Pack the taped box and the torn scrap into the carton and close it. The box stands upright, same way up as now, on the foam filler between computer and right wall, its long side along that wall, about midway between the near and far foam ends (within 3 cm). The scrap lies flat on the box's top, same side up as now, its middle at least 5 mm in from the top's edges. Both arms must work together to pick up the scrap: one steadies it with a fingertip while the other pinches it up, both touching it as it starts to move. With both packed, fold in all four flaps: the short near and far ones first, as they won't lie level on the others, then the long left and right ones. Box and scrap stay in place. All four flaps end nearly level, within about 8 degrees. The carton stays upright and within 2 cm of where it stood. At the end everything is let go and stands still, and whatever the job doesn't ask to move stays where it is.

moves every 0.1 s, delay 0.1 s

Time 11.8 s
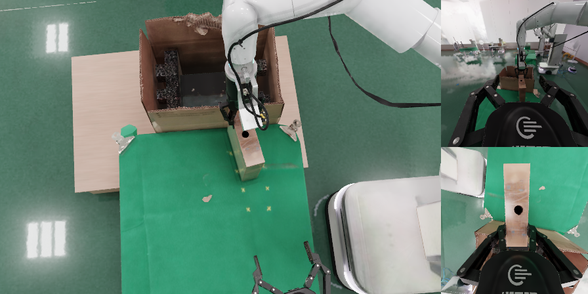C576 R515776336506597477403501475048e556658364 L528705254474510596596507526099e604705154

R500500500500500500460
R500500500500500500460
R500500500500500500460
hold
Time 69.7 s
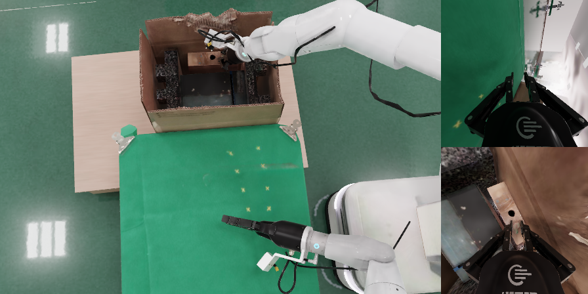C576 R502835416470589534542480589025e569704371 L501807270412541525461409513029e588735203

hold
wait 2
R502490498
R503480496
R505470497500498499500
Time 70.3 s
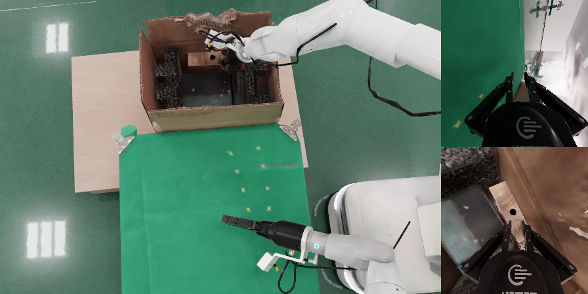C576 R503833414470589534543481588028e570702373 L501807270412541525461409513029e588735203

R508466497499499498500
R515460492496499495500
R521456487494498492500
R523454485492499492500
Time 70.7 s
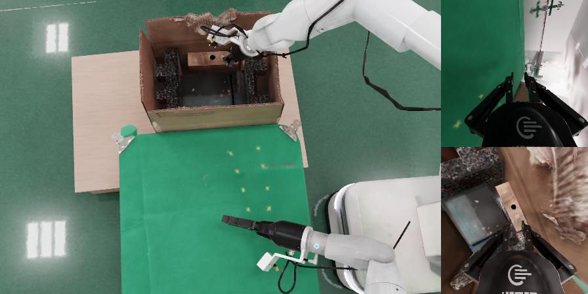C576 R508820410475592529538482591028e573689381 L501807270412541525461409513029e588735203

R522454484491499492500
R522454483491499492500
R522454481491500492500
R522454480492499491500
